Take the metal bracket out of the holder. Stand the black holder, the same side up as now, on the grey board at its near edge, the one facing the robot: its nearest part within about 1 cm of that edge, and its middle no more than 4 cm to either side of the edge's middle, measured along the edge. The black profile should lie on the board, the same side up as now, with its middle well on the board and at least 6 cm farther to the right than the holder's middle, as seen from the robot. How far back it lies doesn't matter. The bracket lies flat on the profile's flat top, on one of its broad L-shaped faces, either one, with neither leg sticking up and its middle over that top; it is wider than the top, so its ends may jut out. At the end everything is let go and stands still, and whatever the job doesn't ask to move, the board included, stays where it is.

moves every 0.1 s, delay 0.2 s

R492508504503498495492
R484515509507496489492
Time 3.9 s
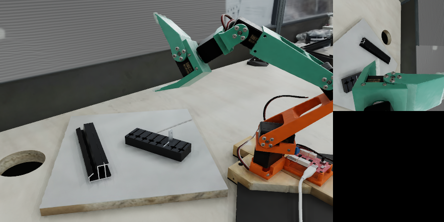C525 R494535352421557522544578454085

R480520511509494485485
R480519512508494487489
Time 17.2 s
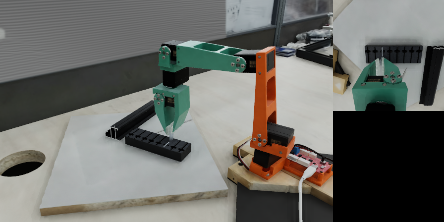C525 R501563367501600501586500448002

hold
hold
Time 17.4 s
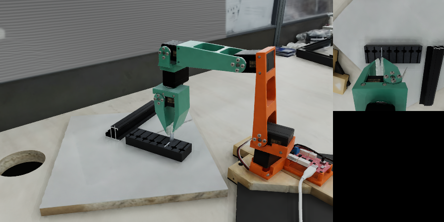C525 R501563367501600501586500448002

R500494501501500501499
R501488501502501502499
R502484500504501505499
R502482500506501508499
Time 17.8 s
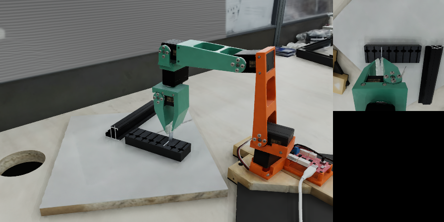C525 R500562367500600502586501448001

R502488500504501505499
R502496500
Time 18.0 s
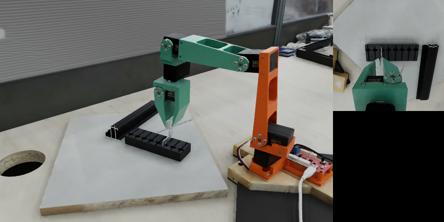C525 R500557367493600507585509449001

hold
hold
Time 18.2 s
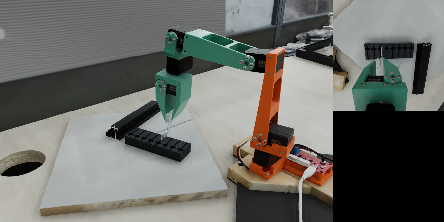C525 R500557367492599508585511449001

hold
R498498508504503505499
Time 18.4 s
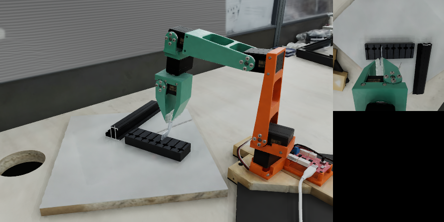C525 R500557367493599508585510449001

R494496515508506510499
R494495517510507513499
R495496514511506514499
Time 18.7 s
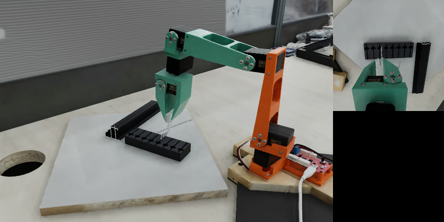C525 R499556370487598512583517447001

R496497513512505515499
R497497513512505515499
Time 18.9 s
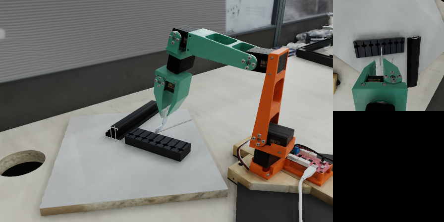C525 R498555372478595521578530445001

R498498513512505514499
R498498512512505514499
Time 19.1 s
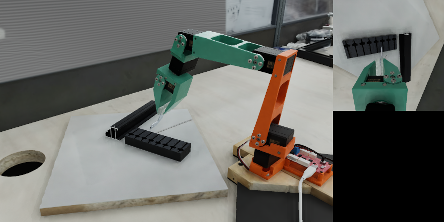C525 R497555374471592528574540446001

R498499512513505515499
R498499513513505515499
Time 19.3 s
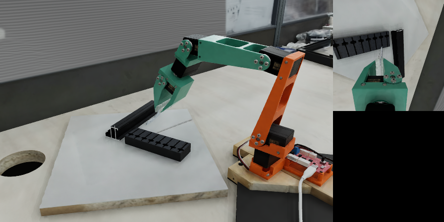C525 R496554378460583538566555449001

R498500513512504514499
R498501512513504513499
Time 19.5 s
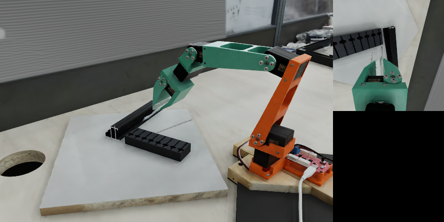C525 R495554380453574547557567453001

R499502512513504513499
R499502512513504514499
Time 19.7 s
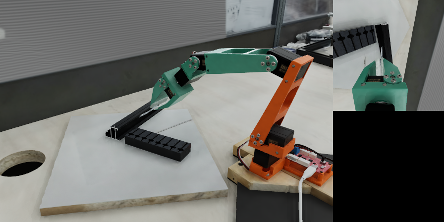C525 R494554383447564555549577459001

R499504512512504513499
R500507512511504512499
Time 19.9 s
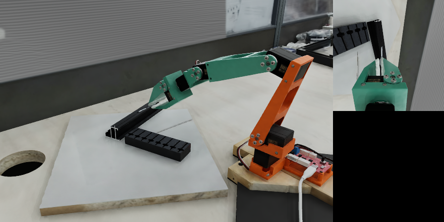C525 R493553385441550563538587467001

R500507511511504511499
R501507509509503509499
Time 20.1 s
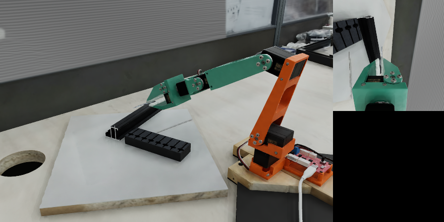C525 R493554388438538569529592475001

R501506507508503507500
R501505507507502507499
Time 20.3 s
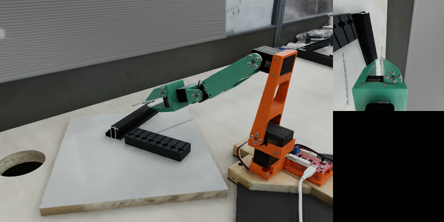C525 R492555389436528572521596481001

R501505507506502507500
R501505507506502507499
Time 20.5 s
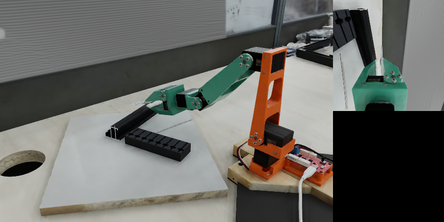C525 R492555390436520574516598487001

R501504506506502506499
R501501505504502503499
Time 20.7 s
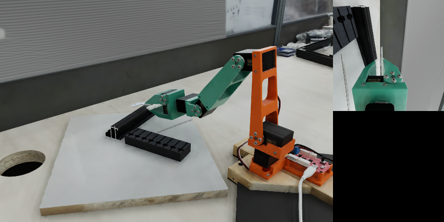C525 R492557391436515575511599490001

R501500503
R501499502
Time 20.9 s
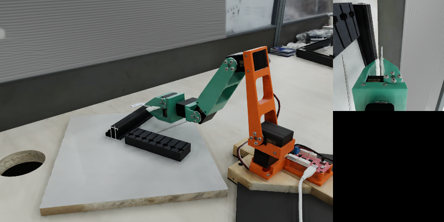C525 R492557392436512576509599492001

R501500502
R501500502
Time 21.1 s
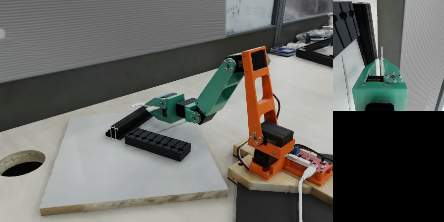C525 R492557392436511576509599493001

R501500502
hold
hold
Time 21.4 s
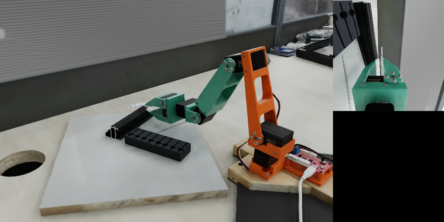C525 R492558392436511576509599493001

hold
hold
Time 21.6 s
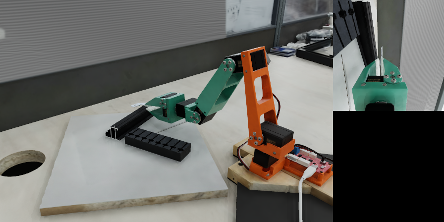C525 R492557392436511576509599493001

R501503499
R500506499
R500506499
R500504499499500500500
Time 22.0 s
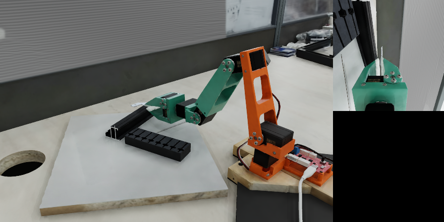C525 R492558392436510576508599494001

R500503499
R500503499500500500514
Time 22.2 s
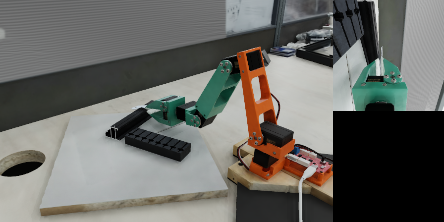C525 R492559392436510576508599493001

R499502499500500500512
R499501499500500500510
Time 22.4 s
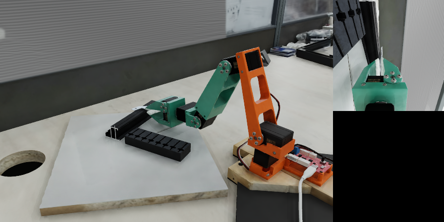C525 R492560392436510576508599493002

hold
hold
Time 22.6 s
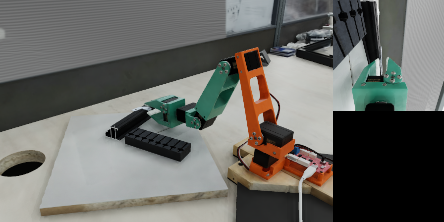C525 R492560392436510576508599494012

hold
hold
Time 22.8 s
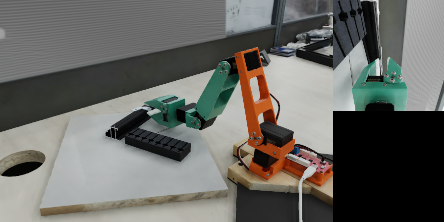C525 R492560392436510576508599494012

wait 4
R502501499
R503501498
R507501493
R511501489
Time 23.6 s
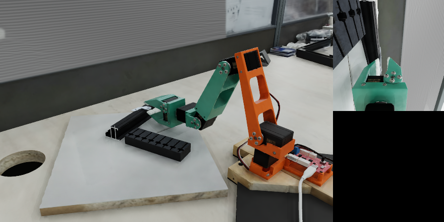C525 R492559392436508577507600495012

R509498491495501495500
R507494494491501492500
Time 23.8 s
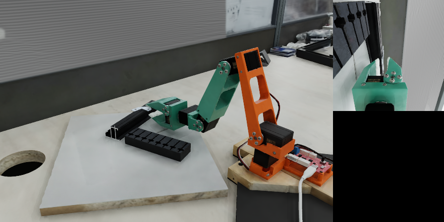C525 R495561390436510576508599493012

R505492496488501489505
R503492498486501488505
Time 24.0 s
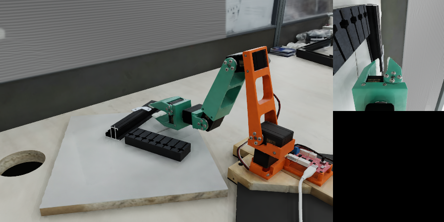C525 R495559389437515576511599490012

R500491498489499487507
R498490496493496486505
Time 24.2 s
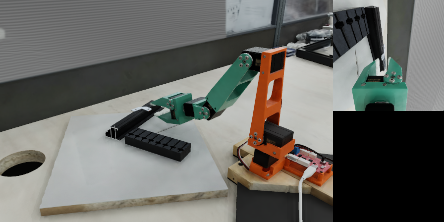C525 R496559388439530574521595478015

R497493495496493484507
R498494495498492483505
